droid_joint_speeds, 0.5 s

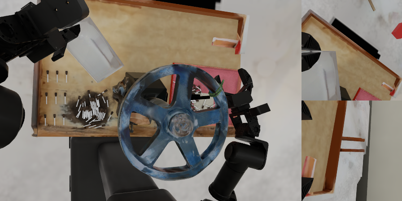R joints 16 -10 -22 -128 -8 36 34, 474 -324 115, 92 27 -27, 28 -96 -1, 94. L joints -131 51 -113 -91 74 56 -45, 546 213 330, 27 -46 -85, -87 -50 0, 3. Camera 460 204 905, -12 -29 -95, 3 -96 29

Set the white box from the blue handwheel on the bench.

[0.00, 0.00, 0.00, 0.00, 0.00, 0.00, 0.00, 0.00, 0.34, -0.09, 0.08, 0.03, 0.06, -0.13, 0.29, 0.99]
